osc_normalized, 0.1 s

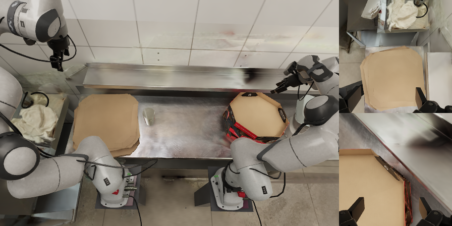R 546 -638 286, 17 42 -89, 75 -65 -17, 88. L 410 509 619, 1 26 -97, 100 -3 0, 88. Camera -179 39 1284, 47 -1 -88, 2 -100 2

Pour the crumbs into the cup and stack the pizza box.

[0.000, 0.000, 0.000, 0.000, 0.000, 0.000, -1.00, 0.000, 0.000, 0.000, 0.000, 0.000, 0.000, -0.99]
